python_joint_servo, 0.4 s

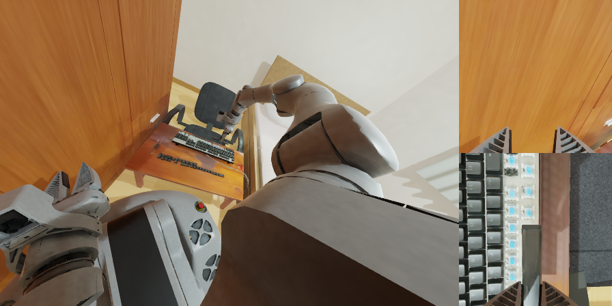R joints 53 -58 -150 -56 53 -21 49, 490 -600 99, 5 -5 -100, 73 -68 7, 13. L joints 122 -3 40 -155 15 14 18, 341 67 286, 93 -2 -36, 10 -95 30, 35. Base. Head -43 54. Camera 43 -22 687, 37 -64 -67, -56 -73 39
right.servo_j([0.925, -1.013, -2.612, -0.985, 0.929, -0.373, 0.859])
right.gripper.move(0.013)
left.servo_j([2.128, -0.046, 0.694, -2.705, 0.261, 0.242, 0.319])
left.gripper.move(0.035)
base.move(0.000, 0.000, 0.000)
head.move(-0.756, 0.950)

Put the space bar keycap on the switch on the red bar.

right.servo_j([0.814, -0.972, -2.575, -0.875, 0.973, -0.321, 0.857])
right.gripper.move(0.010)
left.gripper.move(0.036)
head.move(-0.756, 0.948)
